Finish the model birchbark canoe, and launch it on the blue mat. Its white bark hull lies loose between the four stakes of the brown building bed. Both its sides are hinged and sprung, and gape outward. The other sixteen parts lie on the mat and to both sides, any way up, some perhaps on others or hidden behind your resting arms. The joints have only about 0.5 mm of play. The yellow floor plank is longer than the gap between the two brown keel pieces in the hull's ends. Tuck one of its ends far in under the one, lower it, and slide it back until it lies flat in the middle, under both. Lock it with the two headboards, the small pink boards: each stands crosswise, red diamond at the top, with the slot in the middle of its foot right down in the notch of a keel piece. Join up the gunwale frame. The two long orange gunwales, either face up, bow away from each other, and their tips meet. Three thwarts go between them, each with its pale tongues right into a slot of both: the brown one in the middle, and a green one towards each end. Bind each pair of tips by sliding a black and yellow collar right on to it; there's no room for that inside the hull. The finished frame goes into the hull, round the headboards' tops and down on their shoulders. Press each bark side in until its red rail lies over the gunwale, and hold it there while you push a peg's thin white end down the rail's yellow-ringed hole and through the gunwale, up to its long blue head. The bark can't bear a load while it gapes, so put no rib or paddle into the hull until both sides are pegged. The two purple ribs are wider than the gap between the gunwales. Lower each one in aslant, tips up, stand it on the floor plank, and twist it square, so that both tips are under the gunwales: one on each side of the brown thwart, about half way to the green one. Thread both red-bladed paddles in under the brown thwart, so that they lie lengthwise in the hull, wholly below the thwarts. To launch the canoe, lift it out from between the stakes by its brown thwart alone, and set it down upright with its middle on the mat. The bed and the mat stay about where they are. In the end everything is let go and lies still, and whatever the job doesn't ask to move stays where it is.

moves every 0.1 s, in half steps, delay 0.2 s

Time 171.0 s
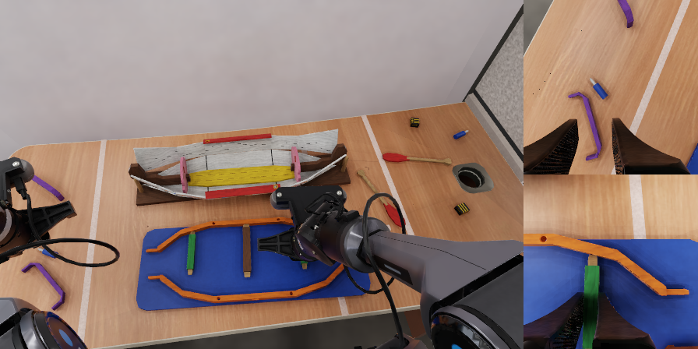C555 R518660323498594534600501504011 L408635313476594525584507554028

R500498504
hold
hold
R500498502502498500490
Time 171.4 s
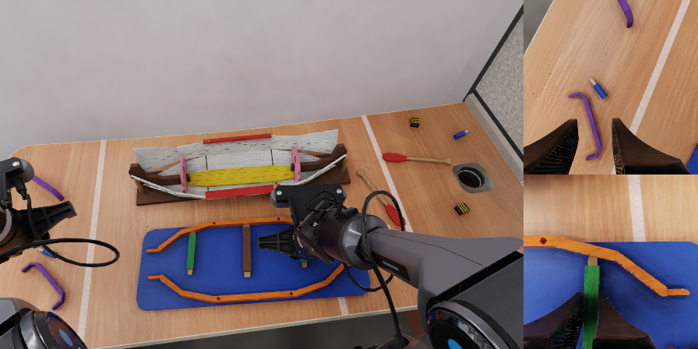C555 R518660323498594534600501503011 L408635313476594525584507554028

R500498502502496500490
hold
hold
hold
hold
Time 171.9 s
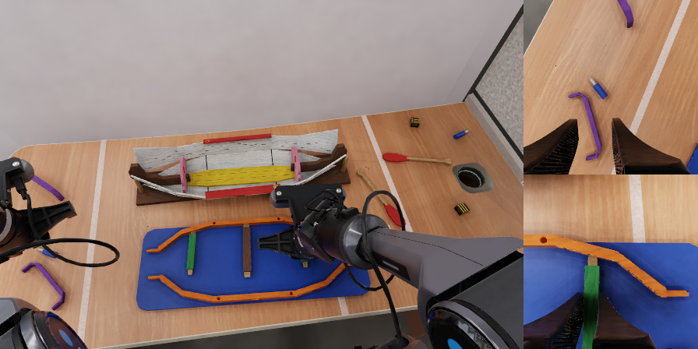C555 R519660323498594534600500505011 L408635313476594525584507554028

R498500502502498502522
R498500502502498502522
R498500500500498500516
hold
hold
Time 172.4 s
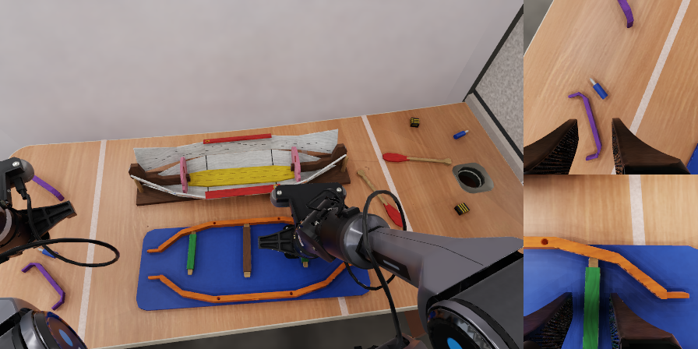C555 R519660324498594534600500505031 L408635313476594525584507554028

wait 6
R500470498 L506502501500502500500
R500438496500498498500 L510502499
R493438485497476490500 L520504500498506498500
R486452475494454483500 L528506499498510498500
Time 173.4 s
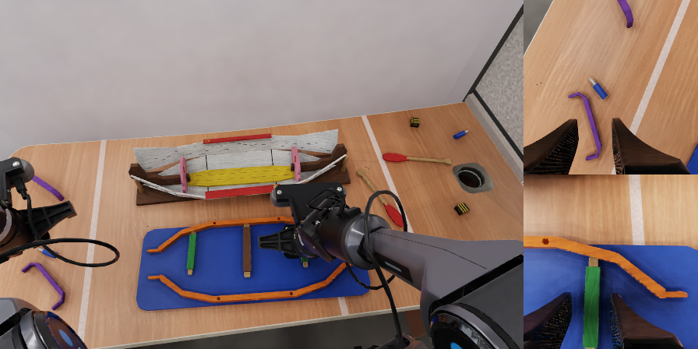C555 R519658324498594534600500505032 L408635314476594525584507554028

R481472466490434477500 L540506498496512496500
R480478462488424475500 L549508497496514496500
R480482460488420477500 L557510496496516496540
R480484460488418479500 L561512494496516496540
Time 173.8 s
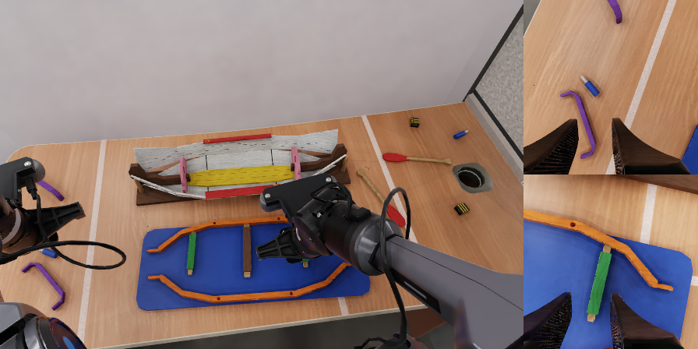C555 R517652319500596528595491530032 L412636314478594525587507549028

R480486460486418480512 L565512496497516494527
R478488460486418482512 L567512497495518493507
R478490462483418486506 L567514495495518493500
R478492462483418488500 L567514495495518493500
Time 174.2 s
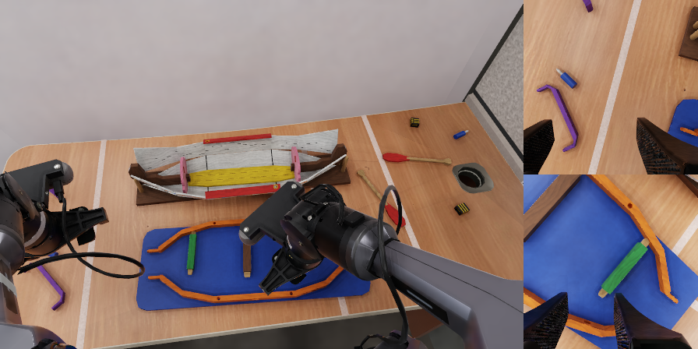C555 R515650311501598519569486571041 L421637314482595525591507540069

R480494462483416492500 L565516492495516493500
R480498460481416494500 L565516494495516493500
R482504464482424496500 L559516494497514494500
R481510468484432496500 L555516493496512496500
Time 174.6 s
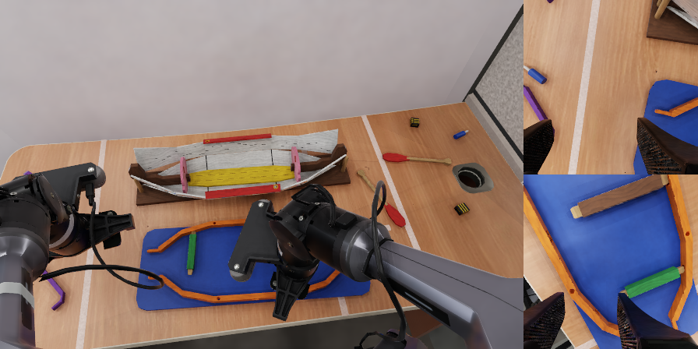C555 R512649305500600510529491595044 L431639315487596525596506529069

R486508480490456499500 L547516495496510496500
R493504491494478499500 L543516496496508496500
R496502498498492500500 L531516495498506498500
L522516496
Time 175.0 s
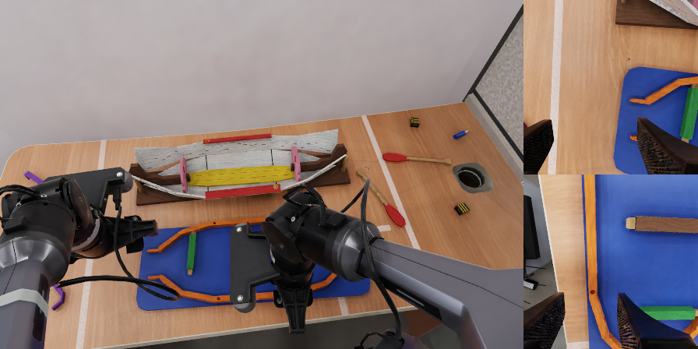C555 R510651300499600502496498600044 L438641315490597523598505521069

L510510497
L504506498
L502504498
L502504496
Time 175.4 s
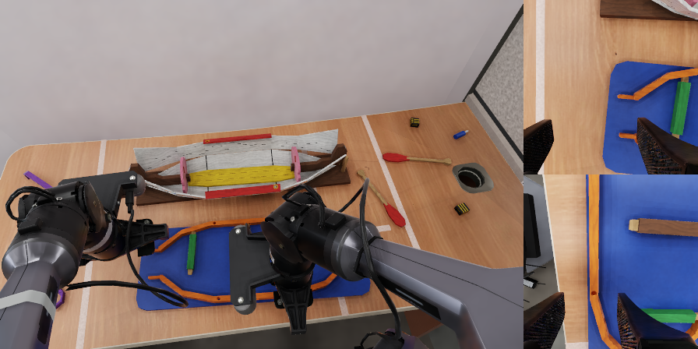C555 R510651300499600501493499600044 L442643314492597523598504519069

L502504496
L502502496
hold
hold
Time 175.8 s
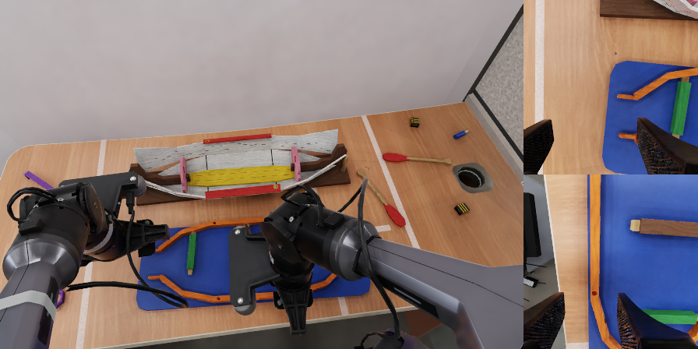C555 R510651300500600501493499600044 L442644314492597523598504519069

hold
hold
hold
hold
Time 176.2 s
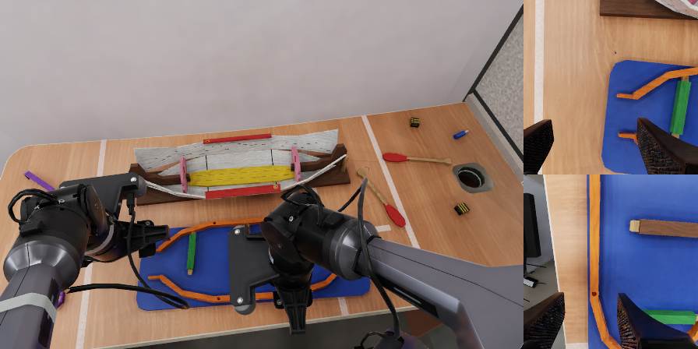C555 R510651300499600501493499600044 L443644314492597523598504519069

R482514498498502500481
R464530498498502500481
R462540498500504502490
R470542503504506504500
R481536504504506504500
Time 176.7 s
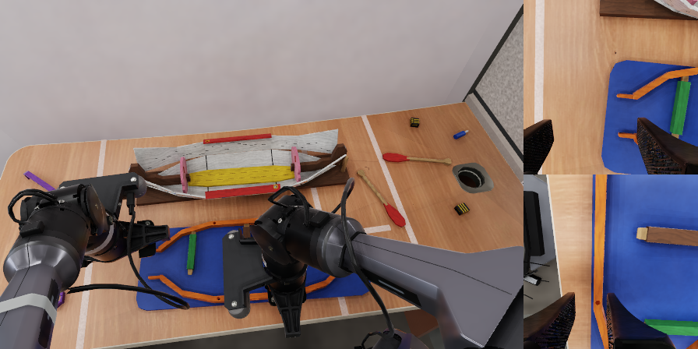C555 R507654299501600499492502600026 L443644314492597523598504519069

R492534501
R498524500
R500516500
R502510498
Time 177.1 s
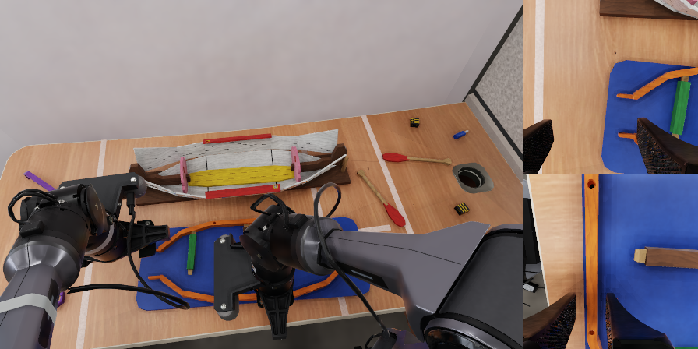C555 R504659299500600500493500600025 L443644314492597523598504519069

R502506498
R504506498
R504506498
R502506498
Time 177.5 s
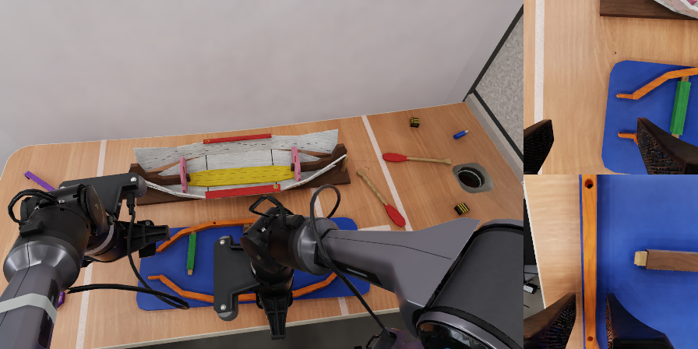C555 R504660300500600500493500600025 L443644314492597523598504519069

R502504498
R502502500500500500475
R502500500500500500475
R500500500500500500490
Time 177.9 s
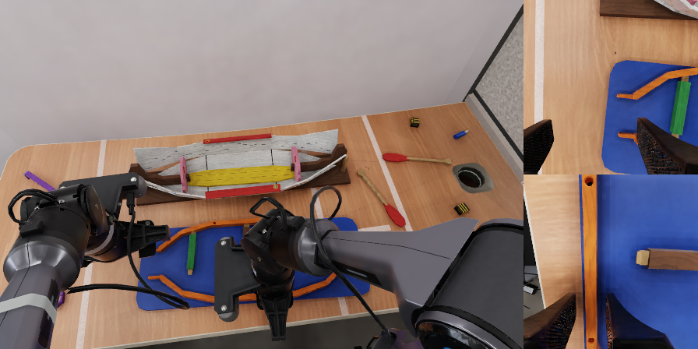C555 R504661299499600500494500600017 L443644314492597523598504519069

R500500500500500500492
R500500500500500500492
R500500500500500500492
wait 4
R499498506
R497498512
R494498516500502500492
R493498513
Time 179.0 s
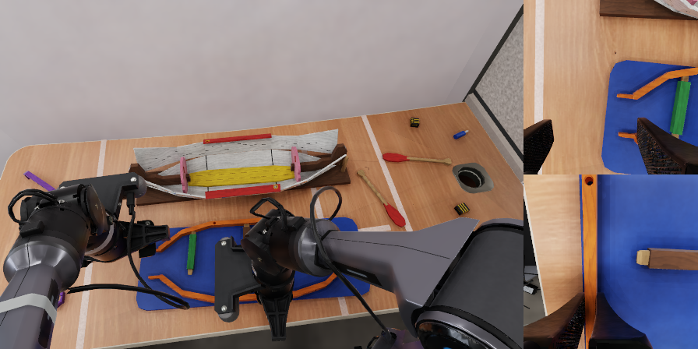C555 R504661299499600500494500600009 L443644314492597523598504519069

R492496515
R490496517
R490496519500502500492
R490496517
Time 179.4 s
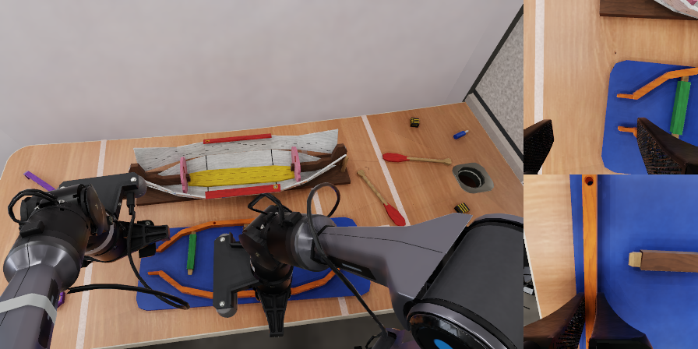C555 R503661301500600500495500600009 L443644314492597523598504519069

R490494517
R490494517
R490494519500502500492
R490494515
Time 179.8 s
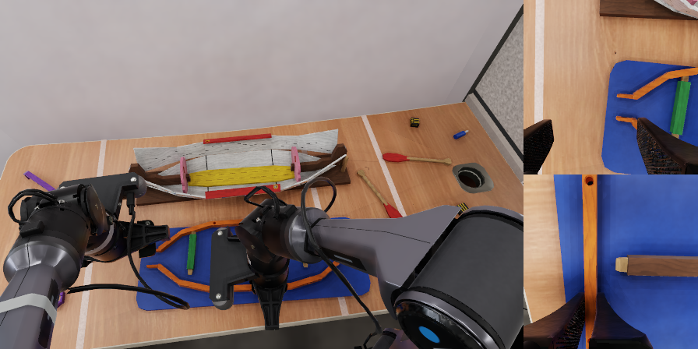C555 R502661303499600500496500600009 L443644314492597523598504519069

R495498512
R497500510
R499500508
R497498506
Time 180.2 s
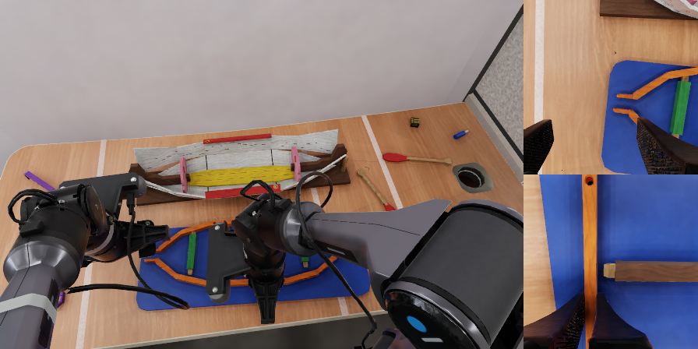C555 R501661305499600500497500600009 L443644314492597523598504519069

R500498504
R500498504
R500498504
R500498504
R500500504
R498498504
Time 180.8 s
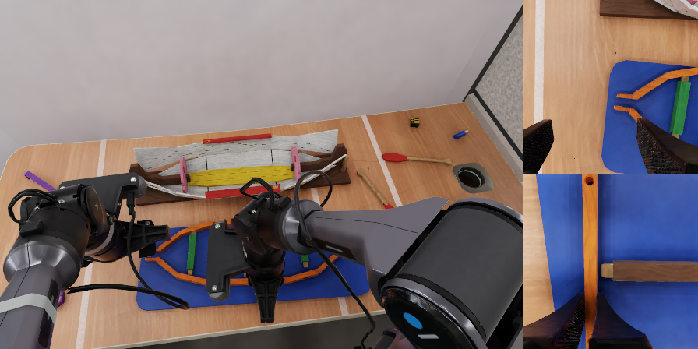C555 R501661306499600500498500600009 L443644314492597523598504519069

hold
hold
hold
hold
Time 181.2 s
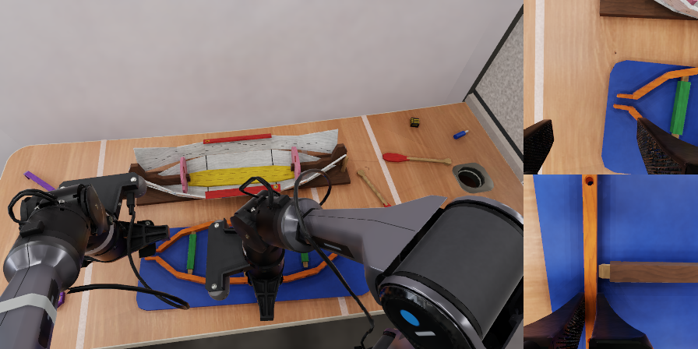C555 R500661306499600500497500600009 L443644314492597523598504519069

R500500498
hold
R502498498
R502496498
R502498498
R500500498
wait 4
R502502498
R502502498500498500492
R502502502
R503502506
R503502508
R503502510
R501502506
R497502506
R498502504
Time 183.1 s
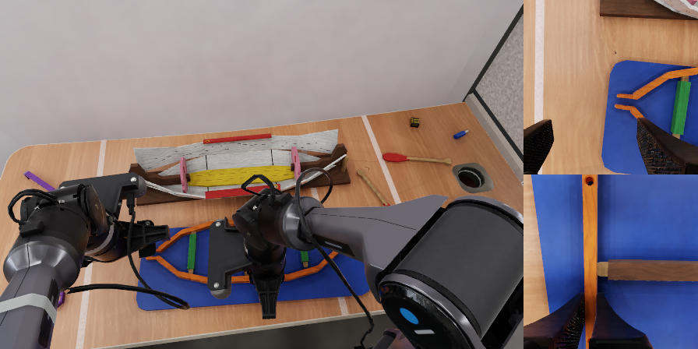C555 R501661307499600500496500600009 L443644314492597523598504519069

R498502504
R498502504
R498502504
hold
hold
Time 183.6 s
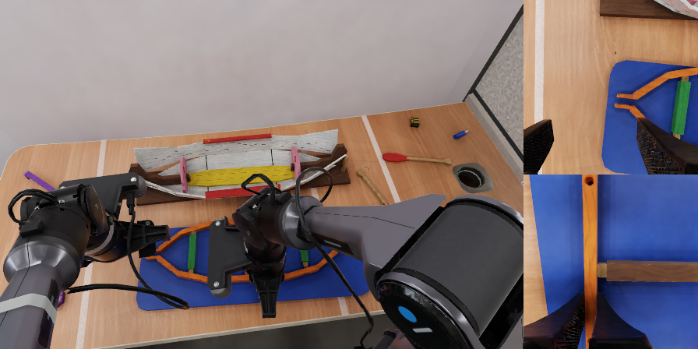C555 R501661307499600500496500600009 L443644314492597523598504519069

hold
R502500500
hold
R504500502500498500492
R504500504500496500492
R502500504
R502500504500494498492
hold
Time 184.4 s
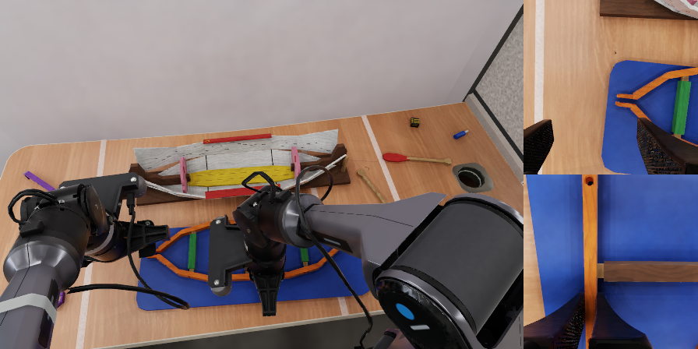C555 R501661308499600500496500600009 L443644314492597523598504519069

hold
hold
hold
R501500506502494500492
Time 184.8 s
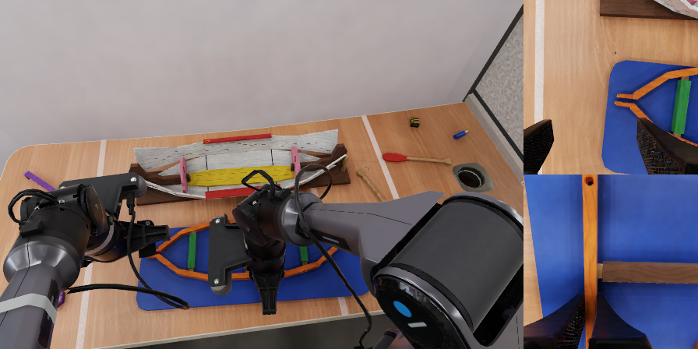C555 R501661308499600500495500600009 L443644314492597523598504519069

R503500512502494500492
R504500517502492500492
R505500513500494498492
R505498511
R505498513
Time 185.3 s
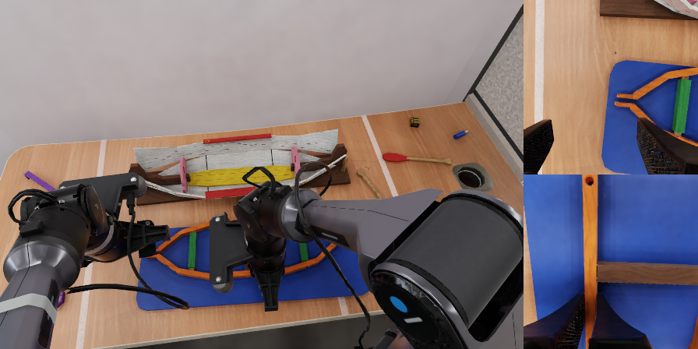C555 R501661310499600500492500600009 L443644314492597523598504519069

R503500510
R503500506
R504500504
R504498504
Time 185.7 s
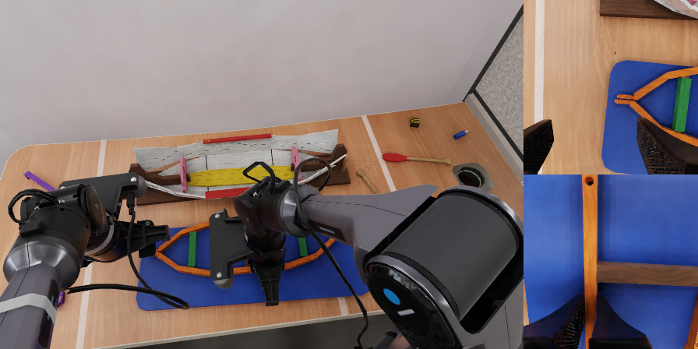C555 R501661311499600500491500600009 L443644314492597523598504519069

R504498502
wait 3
R502500500502502500520
R502500500500502500520
R500500500500500500514
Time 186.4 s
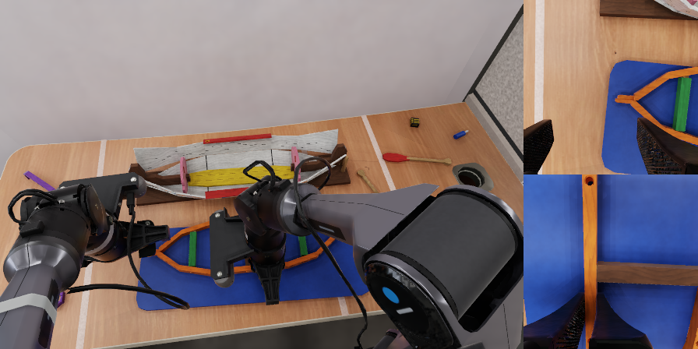C555 R501661312499600500490500600009 L443644314492597523598504519069

hold
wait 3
R500472498
R502446498500502502500
R510446503502512502500
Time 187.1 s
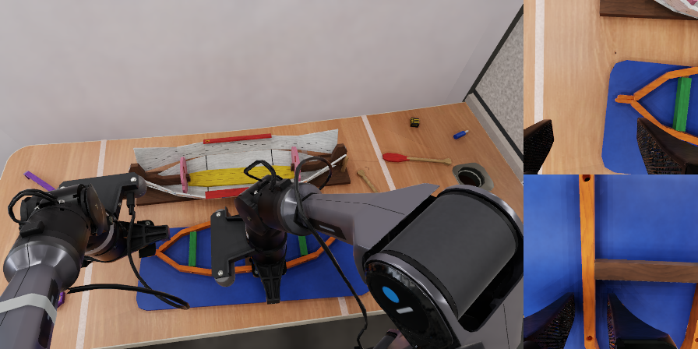C555 R502661312500600500491500600027 L443644314492597523598504519069

R517460508502520502500
R549476517502548502500
R576480526502572502500
R594482530502586502526
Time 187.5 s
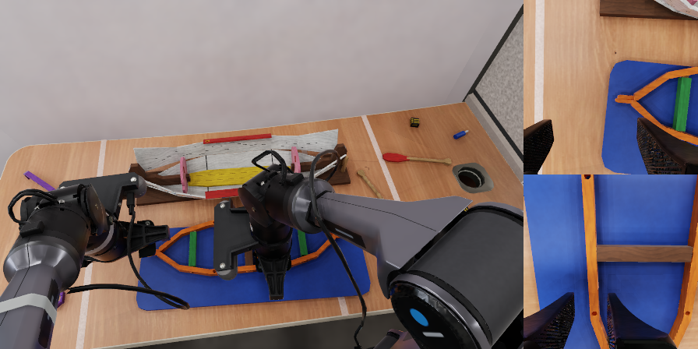C555 R504654313501600500498500600027 L443644314492597523598504519069

R600486526500590502526
R600490524500590502513
R598492524500590502500
R598492524500590502500
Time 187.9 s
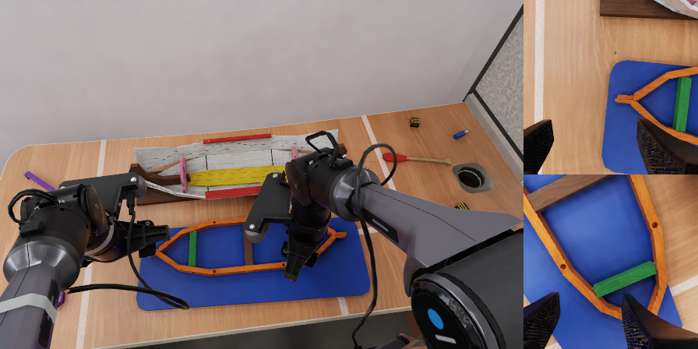C555 R520652318501600501543499590052 L443644314492597523598504519069

R596492526502592502500
R596490530502592502500
R595490532502592502500
R595494532502590504500
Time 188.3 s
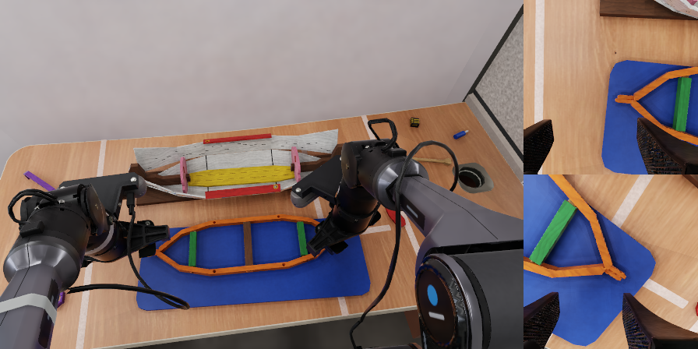C555 R537651322501600501582498557053 L443644314492597523598504519069

R595494532502590504500
R597496532502590502500
R597494532502592502500
R597496532502592502500
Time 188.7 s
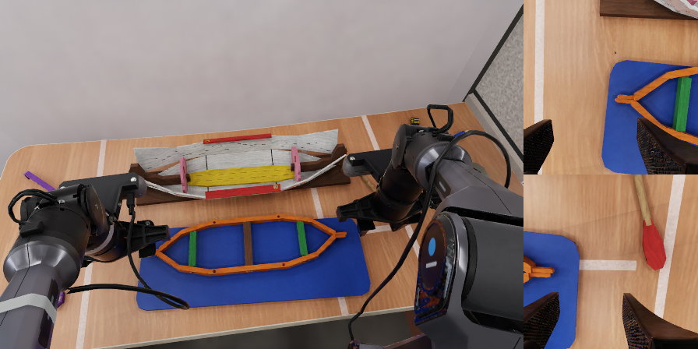C555 R553651327501600501600499508053 L443644314492597523598504519069

R597496532502592502500
R597496532502592502500
R597496532502592504500
R599498532502592504500
